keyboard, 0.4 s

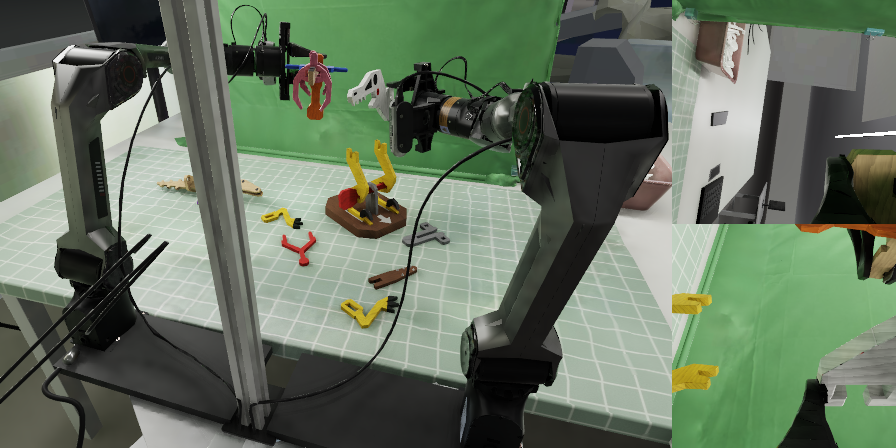R 106 228 762, -52 11 84, -11 -99 6, 56. L -33 192 907, 97 8 21, 6 -99 10, 24. Camera 531, 0 54 84, 100 0 0

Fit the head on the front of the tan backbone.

R> a38 r21 s16 q10 j4 x41 L> x24
